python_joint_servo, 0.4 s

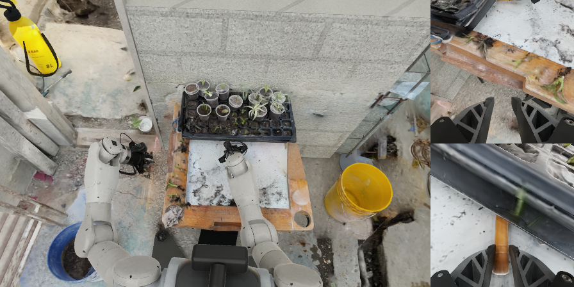R joints -55 -101 84 -44 -33 31 12, 641 -47 16, 71 13 -69, 43 -85 29, 17. L joints 56 -46 -75 -69 12 23 -83, 504 309 136, 25 -50 -83, -89 -45 0, 22. Camera -12 15 1296, 47 1 -88, 5 -100 2
right.servo_j([-0.953, -1.770, 1.468, -0.776, -0.573, 0.547, 0.207])
right.gripper.move(0.017)
left.servo_j([0.974, -0.811, -1.306, -1.202, 0.210, 0.393, -1.448])
left.gripper.move(0.022)

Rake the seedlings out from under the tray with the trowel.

right.servo_j([-0.871, -1.650, 1.362, -0.674, -0.587, 0.338, 0.483])
right.gripper.move(0.000)
